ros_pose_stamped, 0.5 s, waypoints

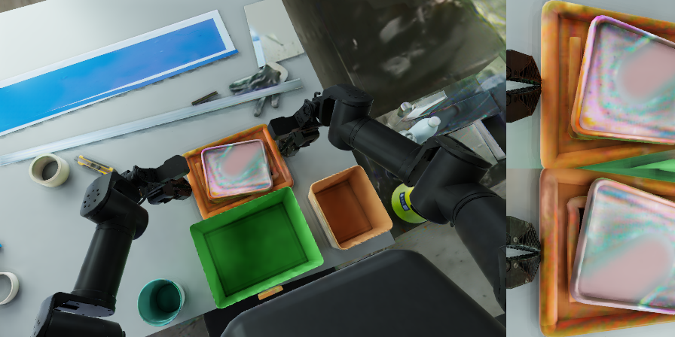R 455 -171 17, -2 34 -94, 100 6 0, 1. L 438 143 17, 2 -42 -91, -100 -5 0, 2. Camera 167 31 986, 26 -9 -96, -33 -94 0
right_pose: {position: {x: 0.4546, y: -0.1705, z: 0.0171}, orientation: {x: -0.676, y: -0.716, z: -0.119, w: 0.125}}
right_gripper: {position: 0.0013}
left_pose: {position: {x: 0.4384, y: 0.1432, z: 0.0165}, orientation: {x: 0.707, y: -0.674, z: 0.156, w: 0.147}}
left_gripper: {position: 0.0017}

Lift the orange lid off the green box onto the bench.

right_pose: {position: {x: 0.4559, y: -0.1710, z: 0.0364}, orientation: {x: -0.674, y: -0.718, z: -0.121, w: 0.124}}
right_gripper: {position: 0.0336}
left_pose: {position: {x: 0.4381, y: 0.1460, z: 0.0357}, orientation: {x: 0.709, y: -0.671, z: 0.158, w: 0.150}}
left_gripper: {position: 0.0336}
